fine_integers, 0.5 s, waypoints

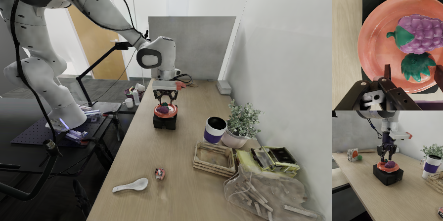R 581 76 119, -1 -1 -100, -100 0 1, 60. Camera 624 -523 539, -5 78 -62, 100 7 0
58129,7630,11900,22153,-22106,21,6001

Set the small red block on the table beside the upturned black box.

58052,3977,19788,22153,-22115,39,6047
